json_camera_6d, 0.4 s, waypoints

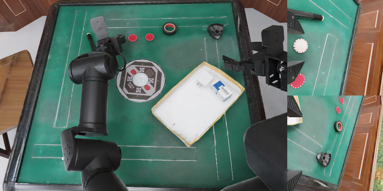R 322 -158 865, -33 -38 86, 89 -43 15, 108. L -135 -231 1011, -10 -36 93, 97 -26 1, 60. Camera 848, -6 -43 -90
{"right": {"position": [0.322, -0.158, 0.865], "rotation": [-0.316, -0.815, -0.486, 0.888, -0.435, 0.152], "gripper": 0.108}, "left": {"position": [-0.135, -0.231, 1.011], "rotation": [-0.240, -0.894, -0.377, 0.965, -0.262, 0.007], "gripper": 0.060}}

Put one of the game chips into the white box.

{"right": {"position": [0.322, -0.158, 0.865], "rotation": [-0.316, -0.815, -0.486, 0.888, -0.435, 0.152], "gripper": 0.108}, "left": {"position": [-0.145, -0.252, 1.025], "rotation": [-0.200, -0.902, -0.383, 0.971, -0.233, 0.044], "gripper": 0.061}}
